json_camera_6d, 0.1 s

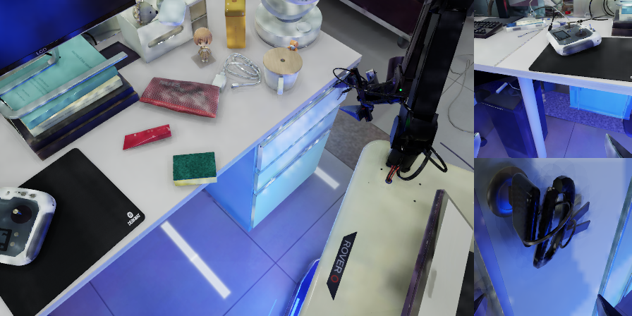R 307 -183 1056, -68 -4 74, 42 80 43, 71. L -98 306 520, -90 -24 37, 42 -73 54, 87. Camera 724, 0 -53 -85
{"right": {"position": [0.307, -0.183, 1.056], "rotation": [0.608, -0.595, 0.525, 0.417, 0.803, 0.427], "gripper": 0.071}, "left": {"position": [-0.098, 0.306, 0.520], "rotation": [-0.141, -0.644, -0.752, 0.422, -0.727, 0.542], "gripper": 0.087}}

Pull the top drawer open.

{"right": {"position": [0.318, -0.164, 1.069], "rotation": [0.634, -0.583, 0.508, 0.480, 0.811, 0.333], "gripper": 0.070}, "left": {"position": [-0.098, 0.306, 0.520], "rotation": [-0.141, -0.644, -0.752, 0.422, -0.726, 0.542], "gripper": 0.087}}
